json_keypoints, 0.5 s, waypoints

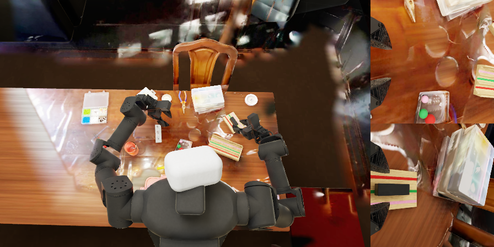R 476 -284 63, 59 38 -71, 54 -84 0, 45. L 478 121 87, -12 -49 -87, -97 22 0, 44. Camera -5 8 1345, 35 1 -94, 2 -100 -1
{"right": {"points": [404.7, -330.0, 148.0, 458.5, -256.9, 63.0, 493.6, -311.7, 63.0]}, "left": {"points": [491.6, 179.2, 190.8, 446.6, 128.2, 86.9, 508.9, 113.8, 86.6]}}

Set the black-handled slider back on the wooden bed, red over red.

{"right": {"points": [409.3, -328.6, 139.2, 464.2, -256.4, 54.2, 498.3, -311.6, 54.1]}, "left": {"points": [491.4, 179.2, 190.7, 446.1, 128.3, 86.7, 509.1, 113.9, 86.4]}}
